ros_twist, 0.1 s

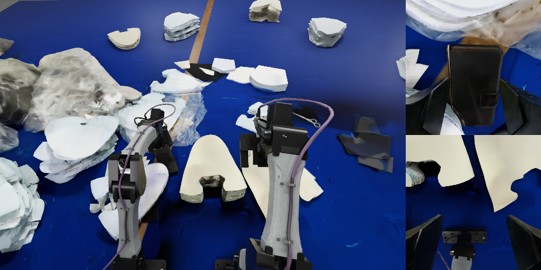R 274 -233 313, 45 -1 -89, 0 -100 0, 87. L 511 165 59, 37 13 -92, 42 -91 4, 67. Camera -49 -56 873, 62 1 -78, 0 -100 -1

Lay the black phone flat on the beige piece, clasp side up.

right_twist: {linear: {x: 0.000, y: 0.000, z: 0.000}, angular: {x: 0.00, y: 0.00, z: 0.00}}
right_gripper: {position: 0.087}
left_twist: {linear: {x: 0.000, y: 0.000, z: 0.000}, angular: {x: 0.00, y: 0.00, z: 0.00}}
left_gripper: {position: 0.068}
